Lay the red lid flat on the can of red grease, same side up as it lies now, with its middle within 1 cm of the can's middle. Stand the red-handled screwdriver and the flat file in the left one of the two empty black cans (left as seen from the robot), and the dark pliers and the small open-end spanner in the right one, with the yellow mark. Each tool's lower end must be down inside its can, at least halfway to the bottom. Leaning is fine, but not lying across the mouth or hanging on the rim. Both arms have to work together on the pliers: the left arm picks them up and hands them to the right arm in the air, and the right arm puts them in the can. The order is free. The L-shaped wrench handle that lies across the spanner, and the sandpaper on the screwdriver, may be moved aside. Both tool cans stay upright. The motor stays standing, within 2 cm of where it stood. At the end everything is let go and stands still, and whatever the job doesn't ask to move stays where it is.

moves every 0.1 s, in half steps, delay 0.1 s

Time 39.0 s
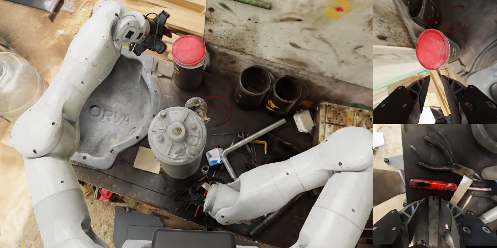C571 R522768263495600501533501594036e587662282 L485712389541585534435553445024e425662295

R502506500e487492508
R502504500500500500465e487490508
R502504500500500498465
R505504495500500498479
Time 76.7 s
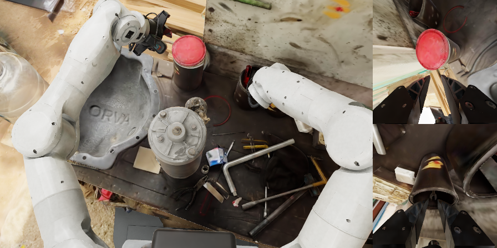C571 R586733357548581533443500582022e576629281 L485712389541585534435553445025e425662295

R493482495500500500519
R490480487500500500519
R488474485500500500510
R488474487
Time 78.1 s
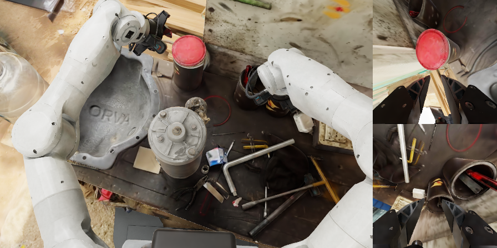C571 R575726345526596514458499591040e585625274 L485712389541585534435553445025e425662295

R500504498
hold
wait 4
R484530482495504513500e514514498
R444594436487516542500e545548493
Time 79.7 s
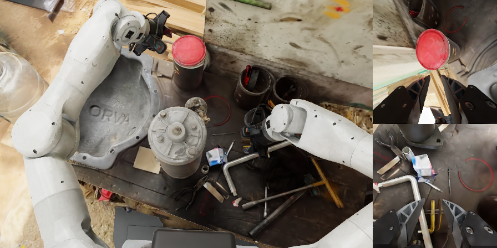C571 R549757315466594499496500600040e605647265 L485712389541585534435553445025e425662295

hold
R510508501500500500486
R518518500500500500486
R522524499500502500492
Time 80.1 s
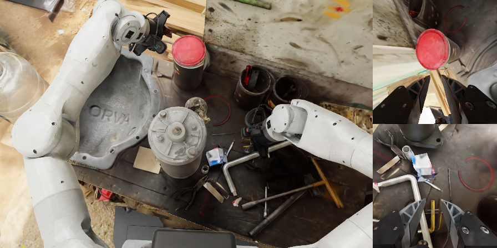C571 R550757315466594499496500600031e606648265 L485712389541585534435553445025e425662295

R522524499
R522524499
R516518498
R510522499
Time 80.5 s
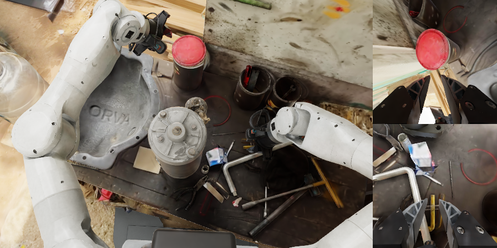C571 R554762315466594499497500600026e606650265 L485712389541585534435553445025e425662295

R506526501
R504522498
R502516498
R502514500
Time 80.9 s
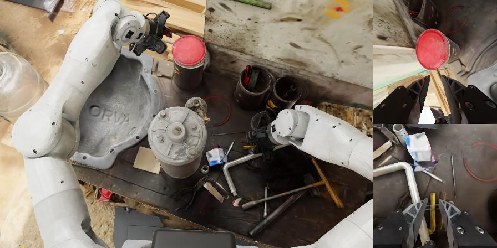C571 R555766315466594499497500600026e606652266 L485712389541585534435553445025e425662295

R500512500
R500510498
R500506500500500500474
R500502500500500500474
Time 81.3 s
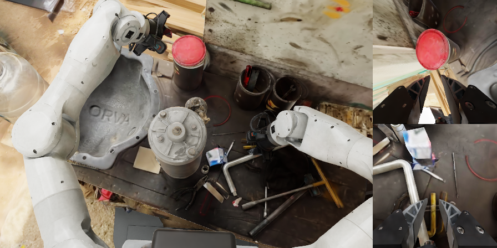C571 R555768315466594499497500600019e605652266 L485712389541585534435553445025e425662295

R500500502500498500489
R500500500500498500491
R500500500500500500491
R500500500500500500491
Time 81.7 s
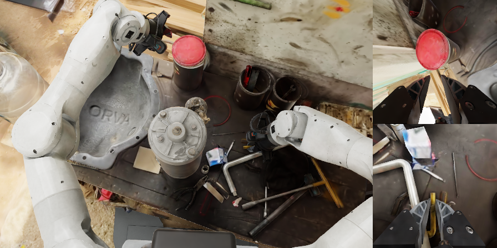C571 R555768315466594499497500600010e605653267 L485712389541585534435553445025e425662295

R499500506500504500491
R498500514500508500491
R496500519500510500491
R494500521500510500491
R494500521500510500491
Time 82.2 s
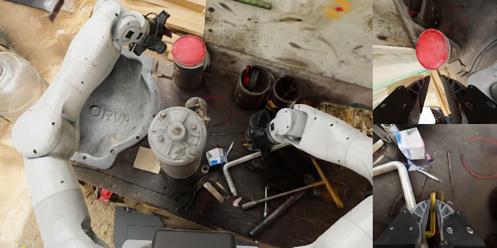C571 R555768318466594500503501600010e604653267 L485712389541585534435553445025e425662295

R494500521502510500491
R497500512502506500514
R498500504500502500512
R500498502500502500509
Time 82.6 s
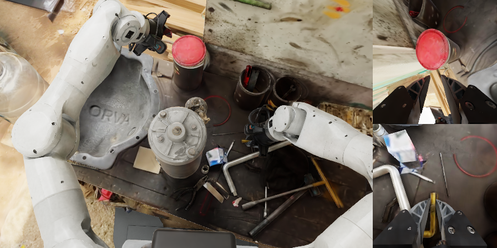C571 R554768320466594503508500600017e604654268 L485712389541585534435553445025e425662295

hold
hold
hold
R498486502500500502507
R498476500500500500507
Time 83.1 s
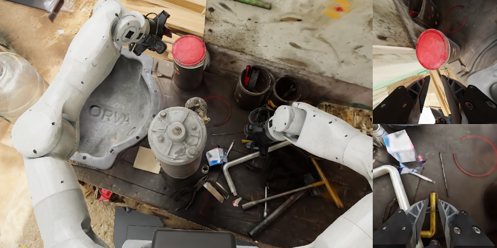C571 R554768320466594503508500600023e604653268 L485712389541585534435553445025e425662295

R496470498
R496468498
R498476500
R498476498500500502513
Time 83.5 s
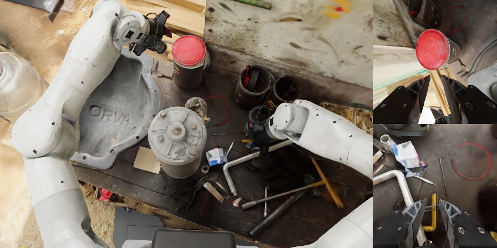C571 R553762320466594503508500600028e605651266 L485712389541585534435553445025e425662295

R495474493500500500513
R495476495500500500506
R498488496
hold
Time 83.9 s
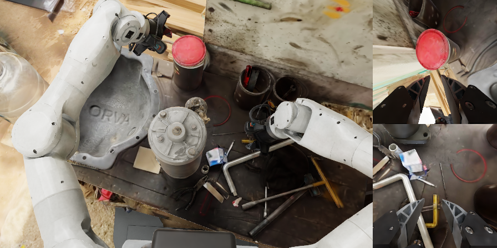C571 R552758319466594503508500600040e606649264 L485712389541585534435553445025e425662295

hold
hold
R482494470493500511500e509502489
R438474399474498537500e526506465
R389432330456496568500e543514437
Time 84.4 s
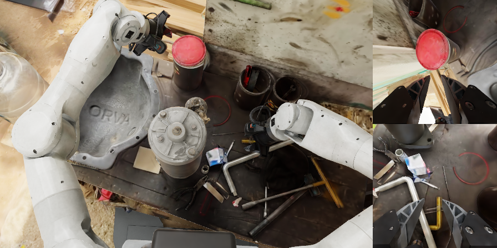C571 R548756313459591497507506600040e608649262 L485712389541585534435553445025e425662295

R366376304450494590500e550522414
R376334321459494595500e547526406
R412334365472496584500e536524413
R453382425486498556500e521518441
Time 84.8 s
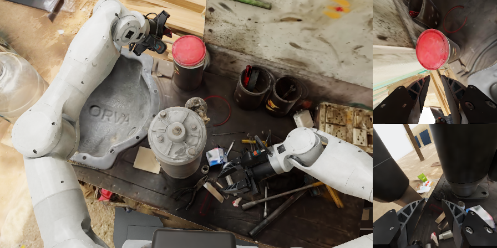C571 R523729276415544470486537592040e616653247 L485712389541585534435553445025e425662295

R485454474497500523500e509510475
R498492496
hold
hold
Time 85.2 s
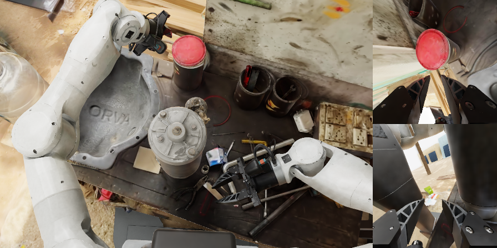C571 R519719269409528468479537590040e618655241 L485712389541585534435553445025e425662294

hold
L498498496e494498499
L487492489e483492494
L471486479498502504500e468482488
L458482465497502506500e457472481
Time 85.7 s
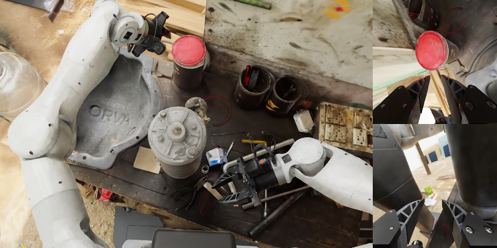C571 R519719269409528468479537591040e618655241 L484712387541585533435553445025e422661293

L450482448493502507500e444466472
L438488431489500507500e435464461
L433494411485500508500e430462452
L431504389481500506500e427464440
